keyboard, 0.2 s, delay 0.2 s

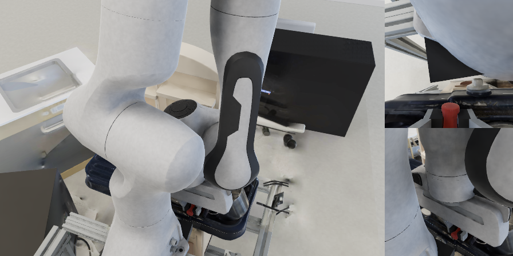R -1 709 453, 8 98 -16, -89 15 44, 12. Camera 732, 0 70 72, 100 0 0

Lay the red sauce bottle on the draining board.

> a5 r10 s1 i1 e1 j4 x7
